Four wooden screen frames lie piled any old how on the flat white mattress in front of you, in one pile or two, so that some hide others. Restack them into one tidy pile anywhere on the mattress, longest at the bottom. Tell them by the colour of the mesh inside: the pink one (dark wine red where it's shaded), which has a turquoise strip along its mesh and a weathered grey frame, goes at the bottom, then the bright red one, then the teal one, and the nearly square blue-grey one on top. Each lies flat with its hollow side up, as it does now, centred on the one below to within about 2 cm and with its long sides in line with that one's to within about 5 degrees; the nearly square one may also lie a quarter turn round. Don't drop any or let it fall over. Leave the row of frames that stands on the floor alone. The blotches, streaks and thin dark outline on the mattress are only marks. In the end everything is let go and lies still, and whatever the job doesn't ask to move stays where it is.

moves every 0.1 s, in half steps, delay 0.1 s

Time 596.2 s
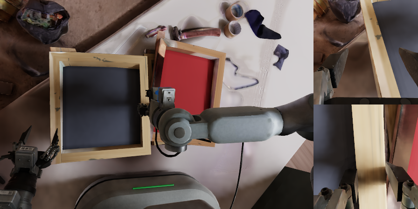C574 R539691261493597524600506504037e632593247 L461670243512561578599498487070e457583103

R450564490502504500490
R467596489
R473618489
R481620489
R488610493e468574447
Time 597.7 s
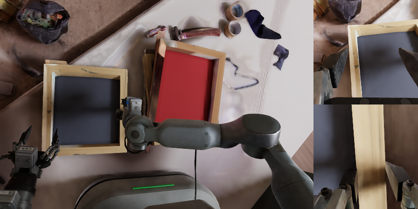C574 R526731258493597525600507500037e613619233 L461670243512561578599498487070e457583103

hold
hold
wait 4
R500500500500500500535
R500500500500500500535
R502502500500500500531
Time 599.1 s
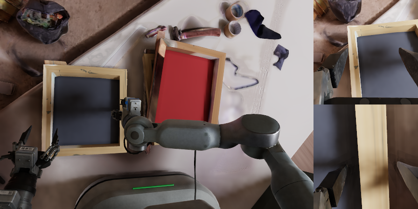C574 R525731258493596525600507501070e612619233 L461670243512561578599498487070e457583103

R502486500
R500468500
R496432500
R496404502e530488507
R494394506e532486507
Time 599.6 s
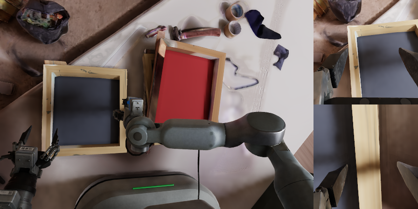C574 R527723258495597525600505501070e615616235 L461670243512561578599498487070e457583103

R496402504
R515412517494502502500
R534418533492504500500
R550430552490506498500
R552438550488508497500
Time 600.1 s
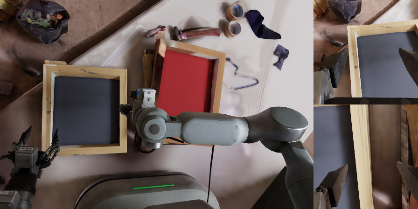C574 R533701262495598520600505498070e624610239 L461670243512561578599498487070e457583103

R561454557486510495500
R563466559482510497500e531446527
R575484569482512495500e531444527
R586492580484512493500
R573508563486510495500
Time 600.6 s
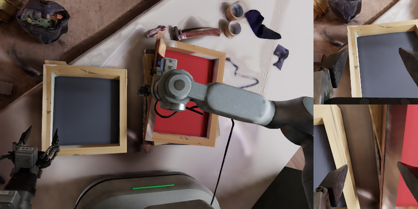C574 R549693274501600504599500490070e633599244 L461670243512561578599498487070e457583103

R558514553492510496500
R531522529494506498500
R517522517e498490508
R502514506e498490508
R502504502
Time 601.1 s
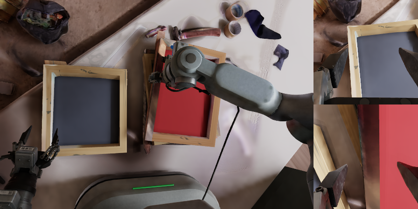C574 R559697283503600498599497485070e634596245 L461670243512561578599498487070e457583103

hold
hold
R496500498
R496500498
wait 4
R500514500
R500528498
R504550496
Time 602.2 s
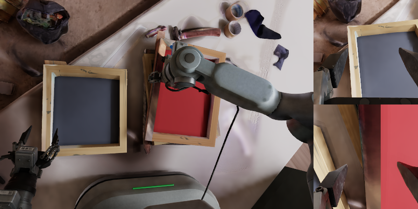C574 R559699284503600498599497485070e634596245 L461670243512561578599498487070e457583103

R504564494498500500500
R506560494
R506548496
R504532498
R504524498
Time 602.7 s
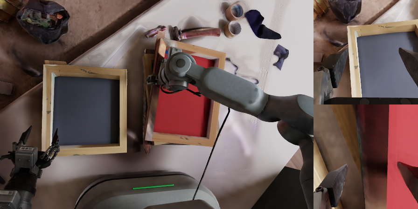C574 R559711283502600498599498485070e631600244 L461670243512561578599498487070e457583103

R504512500
R502506498
hold
hold
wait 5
R500500500500500500460
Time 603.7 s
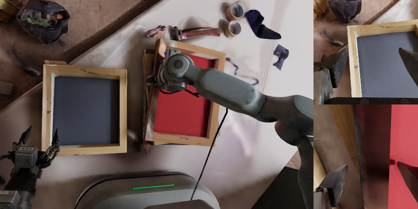C574 R559713283502600497599497485070e630601243 L461670243512561578599498487070e457583103

R500500500500500500460
R500500500500500500460
R500500500500500500460
R502500500500500500467
R502500500500500500467
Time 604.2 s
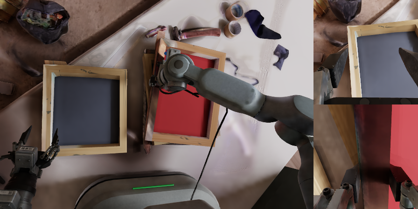C574 R559713283502600497599497485034e630601243 L461670243512561578599498487070e457583103

R500500500500500500467
R502486500
R502474500
R502452504500500496490
R500434510
R497440512502500498490
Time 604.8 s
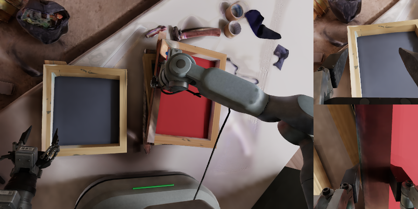C574 R560708281504600496599495485035e631600244 L461670243512561578599498487070e457583103

R501456512
R500476508
R500488508
R500492508
R500492508
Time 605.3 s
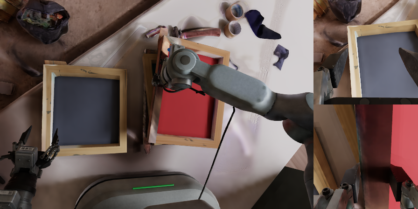C574 R560702282505600496599495485035e632597245 L461670243512561578599498487070e457583103

R500492508
R500492508
R500494506
R500496502
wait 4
R514498495500498498490
R524496491
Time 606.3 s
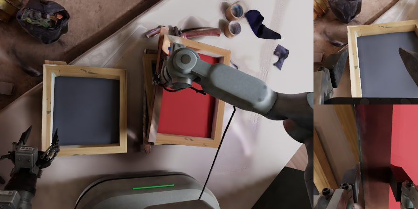C574 R560701283505600497599495485035e634596245 L461670243512561578599498487070e457583103

R551494480500492498490
R569496471500486500490
R594498462500480500490
R604500453500474500490
R612500447500470500490
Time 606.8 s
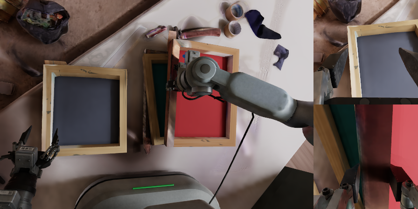C574 R577700277506600498600494496035e648592239 L461670243512561578599498487070e457583103

R610500445500470500490e590450448
R610500445500468500490e584444446
R610500447500464500490
R612500449500464500490
R608500447498466500490
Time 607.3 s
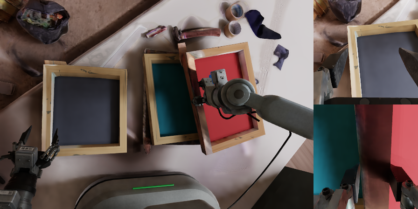C574 R605700265506600501597494525035e669579225 L461670243512561578599498487070e457583103

R608502447498464498490e541396478
R612500449500462498490
R618498451500462498490
R616500447498464498490e534436444
R614500447498462498490
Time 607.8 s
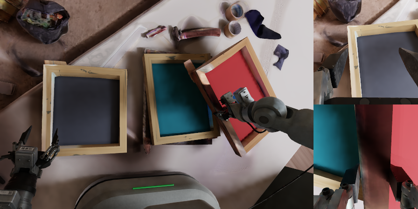C574 R632700254504600503583495556035e681560212 L461670243512561578599498487070e457583103

R614500451500464498490
R612502451500464498490
R612502451500464498490e522476421
R614502453500466498490e518484413
R616502453500466498490
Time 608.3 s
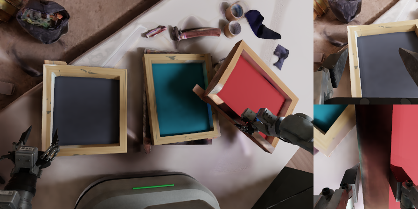C574 R659700242503600505557494582035e688553192 L461670243512561578599498487070e457583103

R618502455500468498490
R616502455500470498490
R618500457500470498490
R618500459500472500490
R624496462502474498490e494500458
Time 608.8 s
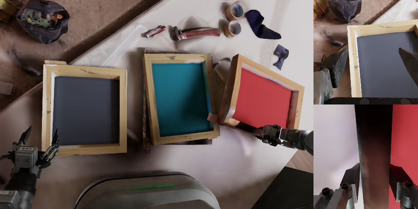C574 R686701229501600506528494596035e689558165 L461670243512561578599498487070e457583103

R630498456502474496490e497486482
R626504448500476496490
R618510449498482498490
R600536459498488498490
R582562464498490496490
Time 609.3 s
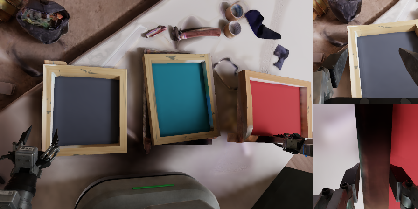C574 R713702220499600509506491599035e688558164 L461670243512561578599498487070e457583103

R560584463494490494490
R552600452490492494490
R536592448490494494490e472588595
R528572455492496496490e480580535
R521548481
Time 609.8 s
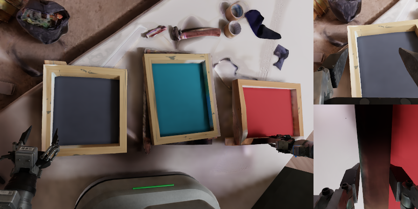C574 R723722216499600508500492600035e685565201 L461670243512561578599498487070e457583103

R514538499
R510526498
R512516491
R512506493
R510500498
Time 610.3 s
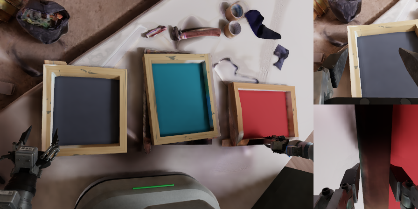C574 R724730215499600507500493600035e682574205 L461670243512561578599498487070e457583103

R508498498
R508500498
R508500498
R508498498
R506498500
R504498500
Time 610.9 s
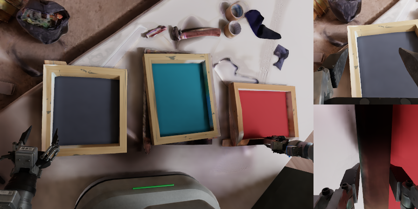C574 R724730215500600507500493600035e682575205 L461670243512561578599498487070e457584103

R504498500
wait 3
L514506505
L530512509498498500500
L567522519492498500500
L593528528488496501500
L622530537486496499500
L632536540482494497500
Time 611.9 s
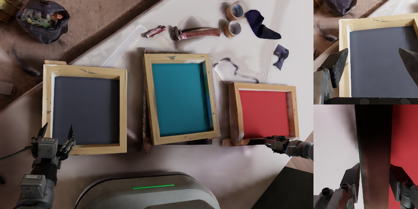C574 R725730215500600507500493600035e682575205 L473677246507568573600500490070e458593108

L638534544480492497500
L638534546480492497500e520618597
L638532546478492497500e443602655
L634538540474496499500
L636542540472496503500e473594707
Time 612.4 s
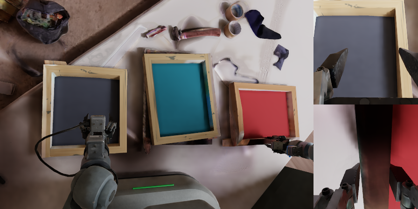C574 R725730215500600507500493600035e682575205 L503688254502582557600497501070e462619130

L638544544474498503500e537590693
L636540546478496501500
L628542544476494501500
L628544538478494501500e617542617
L616544543482494503500
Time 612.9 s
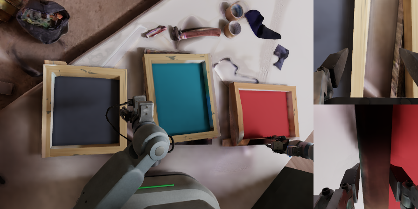C574 R725730215500600507500493600035e682575205 L536699262498593536600499508070e475638169

L599540530484496501500
L579534524488496503500e560500577
L549526516492498502500e519494569
L533514515
L514506507
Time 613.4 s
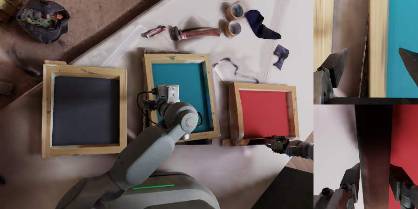C574 R725730215500600507500493600035e682575205 L556707268496597526599501511070e492640188

L508502502e499498514
Le494498510
hold
hold
hold
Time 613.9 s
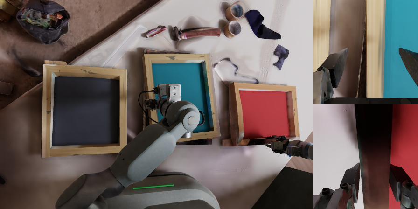C574 R725730215500600507500493600035e682575205 L557708269496597526599501511070e492640191

L502512502
L504526502
L500546500e479492531
L500560500e474490539
L492554502
L496544500
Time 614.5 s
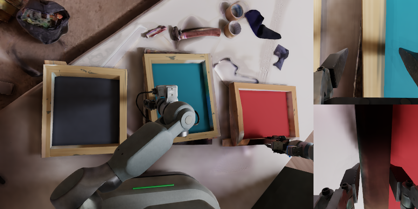C574 R725730215500600507500493600035e682575205 L558717269497597526599500511070e489639195

L496530500e485490531
L496522500e480488539
L496508506
hold
hold
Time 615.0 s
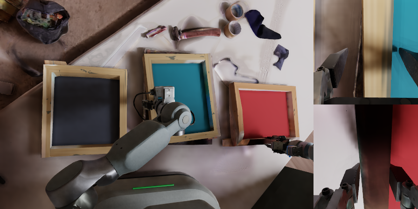C574 R725730215500600507500493600035e682575205 L558723269496596526599501511070e486637200

hold
L500500498500498500460
L500500500500498500460
L500500498500500500460
L500500498500500500460
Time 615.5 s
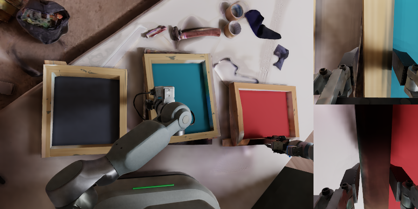C574 R725730215500600507500493600035e682575205 L558723269496596526599501511037e486637200

L500500500500500500468
L500500500500500500468
L500500500500500500468
L500486500
L500472498
L502448502
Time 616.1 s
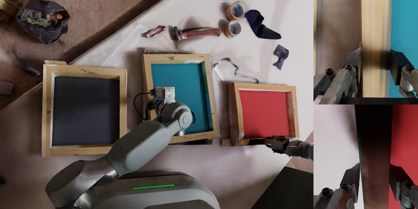C574 R725730215500600507500493600035e682575205 L557722269495597525599502511032e486637201

L508430504502498496490e477486531
L516436509504498494490e476482541
L517448515504502496490
L515470511
L512484509
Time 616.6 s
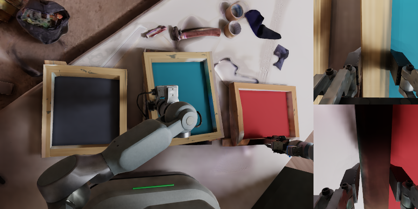C574 R725730215500600507500493600035e682575205 L556712268494597524599503512032e482635204

L510488510
L510488510
L510488510
L510488510
L508492508
L506496504
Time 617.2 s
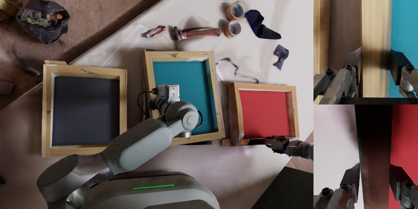C574 R725730215500600507500493600035e682575205 L557710268495597525599502512032e482635205

L504498502
L504498500
hold
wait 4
L486500499
L472500499
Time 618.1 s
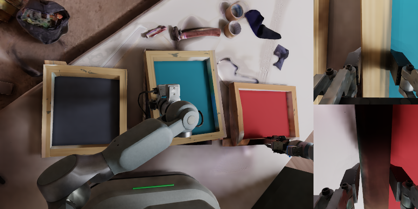C574 R725730215500600507500493600035e682575205 L557710269496597525599501512032e480634205

L438502495
L416504492e414476496
L387504489500502500490e387464489
L370500492502506500490
L361500488
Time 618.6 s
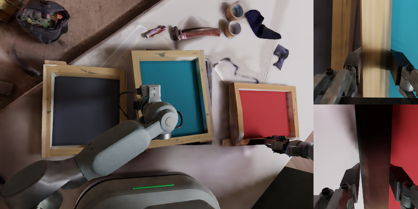C574 R725730215500600507500493600035e682575205 L538710268497597526599500511032e463629202

L359502484500504500490
L361500484502506500490
L357500484
L355502485500504502490
L355502487500504502490e412404468
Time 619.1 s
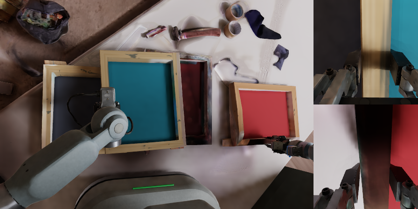C574 R725730215500600507500493600035e682575205 L504710265500596527600499506032e435613192

L351502487500504502490e421400470
L351504487500504502490
L353506485500504502490
L349506485
L367510486498500504490
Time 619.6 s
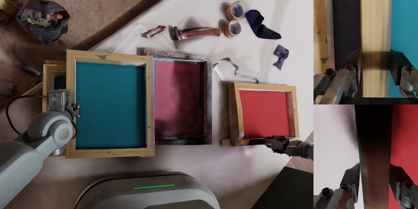C574 R725730215500600507500493600035e682575205 L471711262503596528600497501032e418591184

L385514491
L422528494
L440542493
L463546490
L477542489
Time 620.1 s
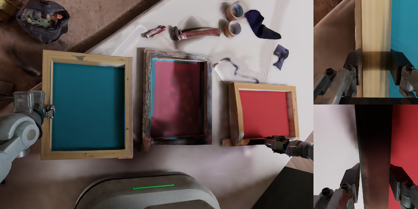C574 R725730215500600507500493600035e682575205 L452716261502596528600498501032e415583182

L484530493
L486522495
L486512495
L488506495
L486504495
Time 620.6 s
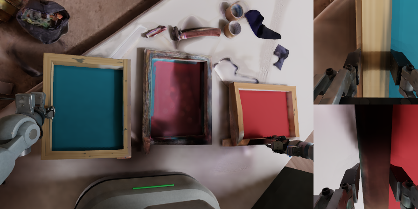C574 R725730215500600507500493600035e682575205 L451721261502596527600498501032e416587182

L486504495
L486504495
L488504495
L490502494
L494502496
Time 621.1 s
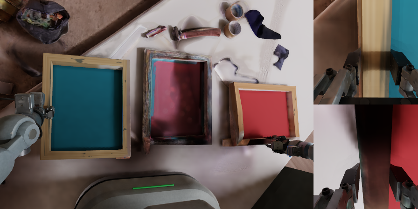C574 R725730215500600507500493600035e682575204 L450721261501596527600498501032e416587182

L496500498
hold
hold
R500488500
R500474500
R500448500
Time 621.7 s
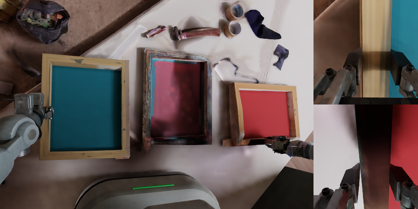C574 R725728215500600507500493600035e683572203 L450722260501596527600499502032e416587182

R496430502
R492426508
R489432515
R487452517e516464417
R489468519e509484432
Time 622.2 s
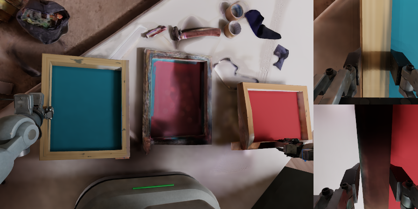C574 R726712213501600505500495600035e689557190 L450722260501596527600499502032e416587182

R489484521
R491494520
R493500512
R496500506
R496500506
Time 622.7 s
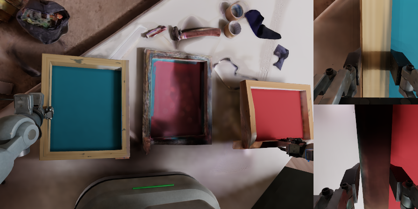C574 R725709214500600507501493600035e690555182 L450722260501596527600499502032e416587182

R496500506
R496500506
R496500504
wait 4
R488500507500498500490
R479500513500496500490
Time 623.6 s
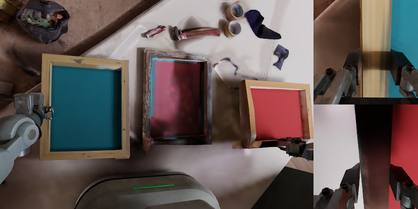C574 R725709215500600507500493600035e690555182 L450722260501596527600499502032e416587182

R455500528500488500490
R440502539502482500490
R414502552502472502490
R402500556502464502490
R395500561502458502490
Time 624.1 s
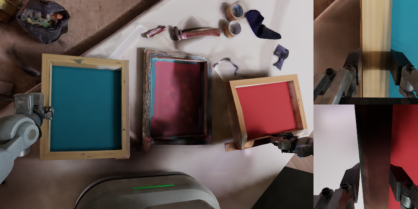C574 R712710222500600506483494598035e690554181 L450722260501596527600499502032e416587182

R395500563502456502490
R399500559502452502490e497504528
R402500554502452502490e495506530
R402502548500452502490
R404502546500450502490
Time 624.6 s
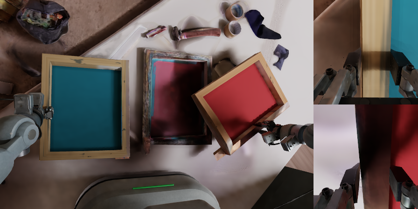C574 R689710237498600507445493583035e689555188 L450722260501596527600499502032e416587182

R404502546500450502490
R404502548500450502490
R402502548500450502490e483510557
R402500546500450502490e480512555
R402500546500452500490
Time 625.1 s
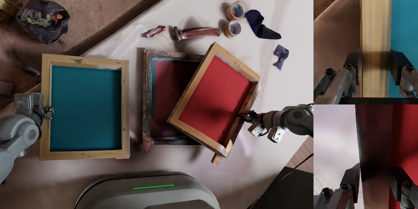C574 R667710249495600506414493550035e685555204 L450722260501596527600499502032e416587182

R400500549500454500490
R400500549498456502490
R402502546498460502490
R414508542500468500490e464520556
R428512537500476500490e468526545
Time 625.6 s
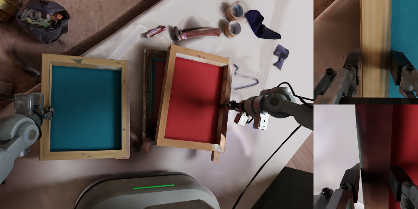C574 R643710262493600503401493514035e676558222 L450722260501596527600499502032e416587182

R451526524498486500490
R465538518500492500490
R484540505
R494536498
R498526496
